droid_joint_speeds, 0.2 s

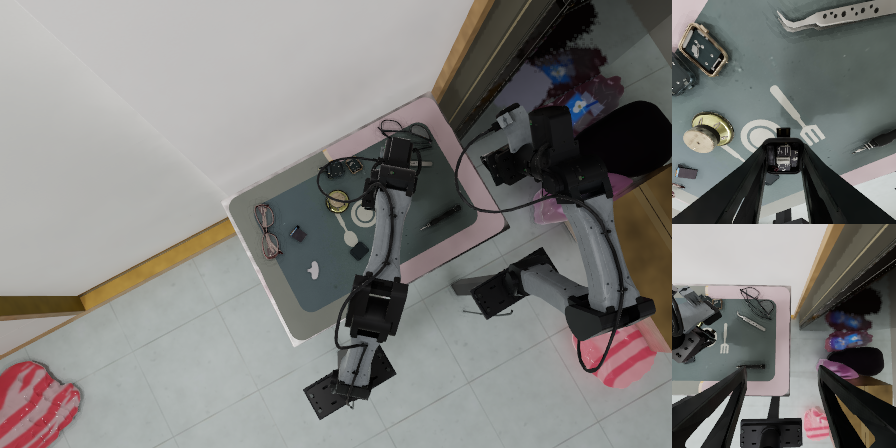R joints -13 71 81 -72 -6 -11, 274 -273 249, 47 1 -88, 0 -100 -1, 75. L joints -41 126 105 -69 -2 -2, 326 -46 56, 3 1 -100, -63 -77 -3, 37. Camera 193 158 1288, 11 -7 -99, -50 -86 0

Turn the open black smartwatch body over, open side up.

[-0.01, -0.01, 0.00, -0.01, 0.00, -0.01, 0.24, 0.00, 0.00, 0.01, 0.00, 0.00, 0.00, 0.65]
